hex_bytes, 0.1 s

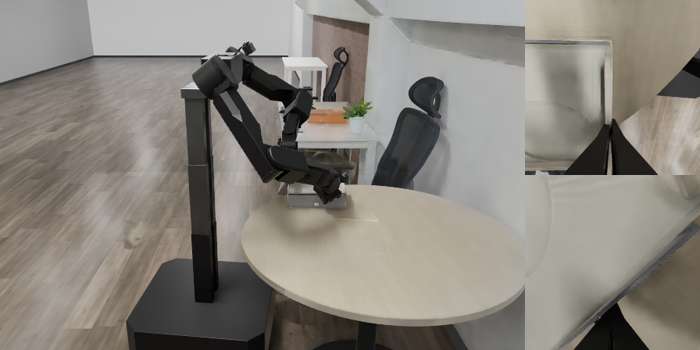R 263 765 1764, 2 87 49, 60 38 -70, 0. L 110 718 1855, 0 100 0, -100 0 5, 2. Base. Camera 799, 0 34 94, 100 0 0

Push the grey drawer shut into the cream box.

7E28237DD800800800FFF7FE8047FF800800800FFF800800800
